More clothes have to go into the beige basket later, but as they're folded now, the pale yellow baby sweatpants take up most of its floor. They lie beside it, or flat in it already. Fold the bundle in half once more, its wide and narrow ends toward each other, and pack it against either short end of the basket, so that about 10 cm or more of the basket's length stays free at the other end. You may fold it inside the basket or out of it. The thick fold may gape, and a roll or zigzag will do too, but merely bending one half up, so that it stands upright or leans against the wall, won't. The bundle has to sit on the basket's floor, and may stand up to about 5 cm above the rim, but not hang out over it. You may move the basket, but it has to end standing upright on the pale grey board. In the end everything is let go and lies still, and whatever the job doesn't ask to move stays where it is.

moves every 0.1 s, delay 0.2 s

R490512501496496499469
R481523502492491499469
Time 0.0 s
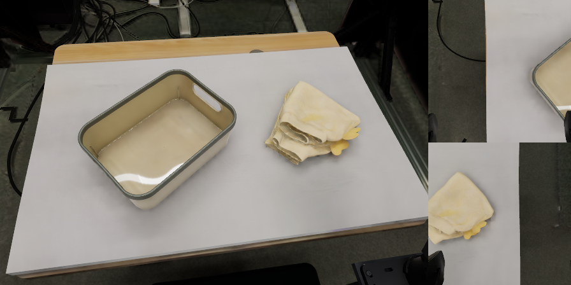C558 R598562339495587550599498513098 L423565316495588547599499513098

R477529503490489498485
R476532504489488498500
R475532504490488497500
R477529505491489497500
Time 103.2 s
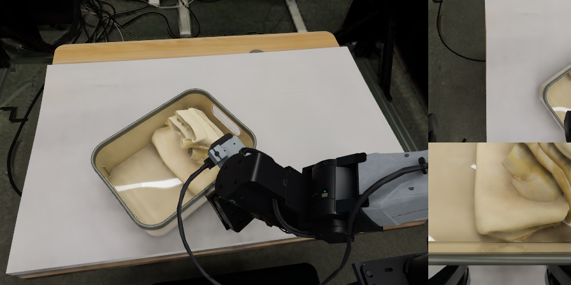C558 R509628307458577548575500566059 L423565316495588547599498513098

R496507507499499497500
R497508507499499497500
R497508506499499497500
R499508504499499497500
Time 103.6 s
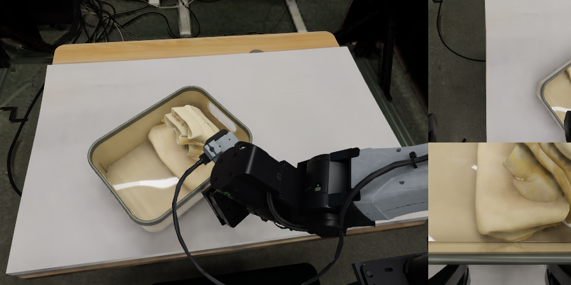C558 R507628309457577548575500566059 L423565316495588547599498513098

R501507502499499497500
R502507501
R502507501
R502507501
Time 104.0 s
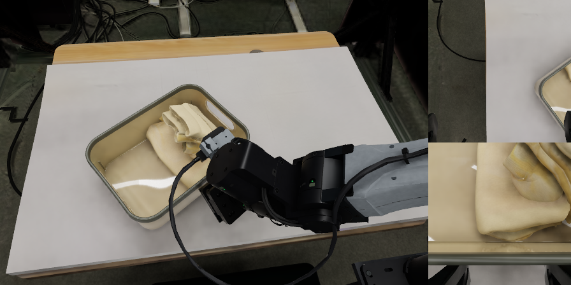C558 R507628310457577548575500566059 L423565316495588547599498513098

R502505500
R501503499
hold
hold
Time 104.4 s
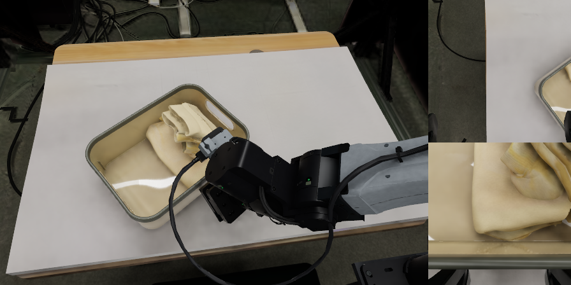C558 R507629310459578547575499567059 L423565316495588547599498513098

R507495493500500500539
R512489486500500500539
R517479483500500501518
R518469481
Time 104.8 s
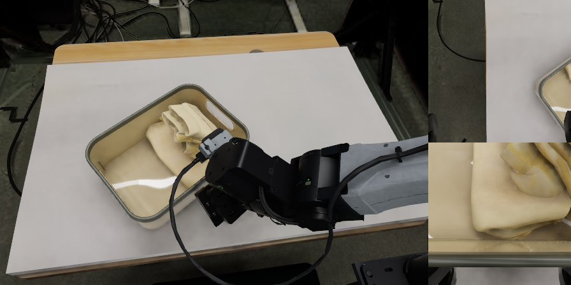C558 R508629310460579547574498567088 L423565316495588547599498513098

R520462484
R520457488501502502500
R516449496502502503500
R509439502503500506500
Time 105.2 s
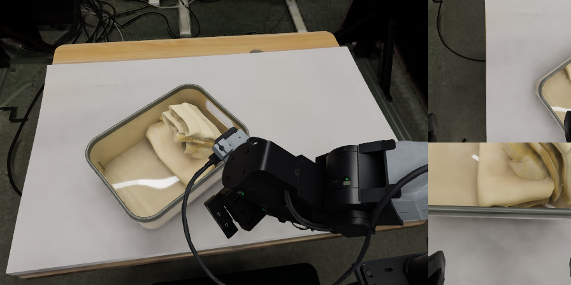C558 R515620303462581544573497569097 L423565316495588547599498513098

R508436507503498506500
R510438510503496505500
R511440512502495504500
R511441510502493503500
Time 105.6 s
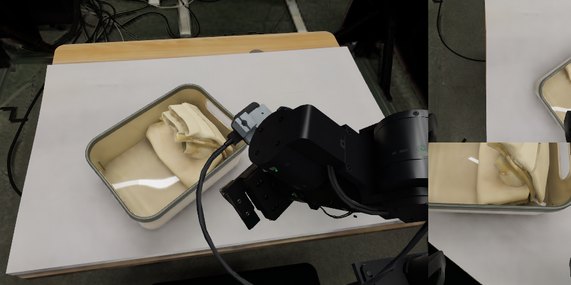C558 R519601305459580545572498569097 L423565316495588547599498513098

R506459505501494503500
R502477500501495503500
R502493497500496501500
R503497497
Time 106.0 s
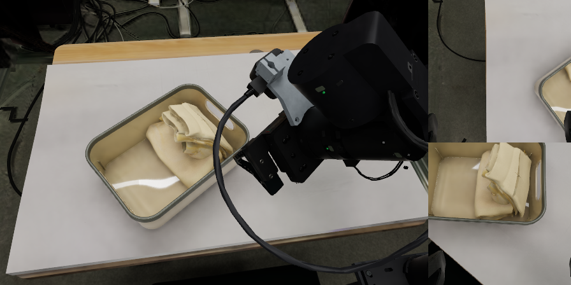C558 R521587308455578544569499572097 L423565316495588547599498513098

R502497498
R503496498
R503496499
R502497499
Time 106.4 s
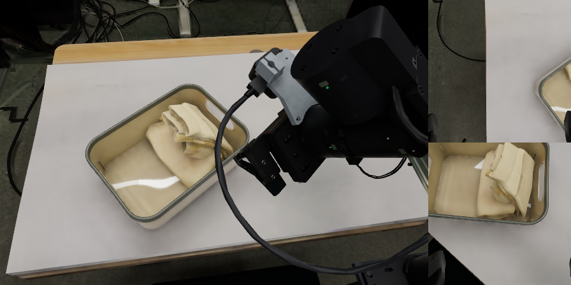C558 R521587308455578543568499573097 L423565316495588547599498513098

hold
hold
hold
hold
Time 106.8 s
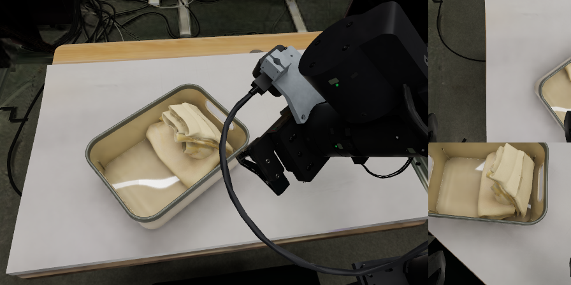C558 R521586307454578543568500573097 L423565316495588547599498513098

hold
hold
hold
hold
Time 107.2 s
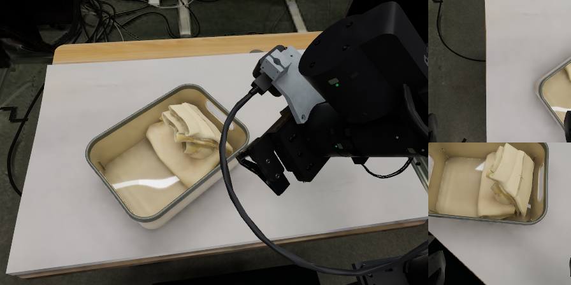C558 R521586307454578543568500573097 L423565316495588547599498513098

hold
hold
hold
hold
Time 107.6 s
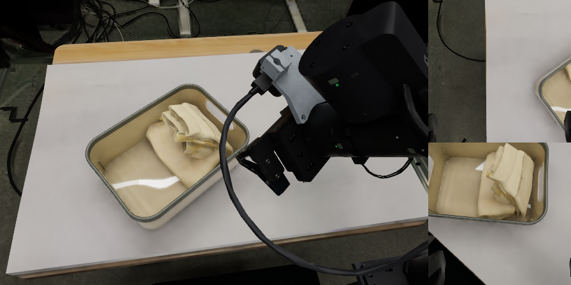C558 R521586307454578543568500573097 L423565316495588547599498513098

hold
hold
hold
hold
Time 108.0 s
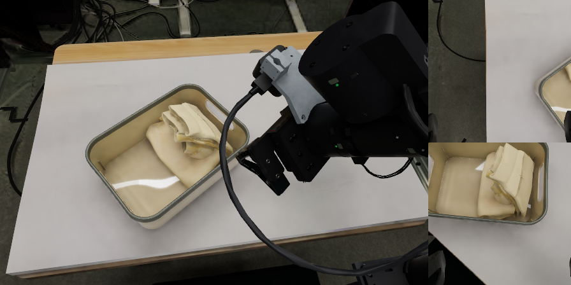C558 R521586307454578543568500573097 L423565316495588547599498513098

done
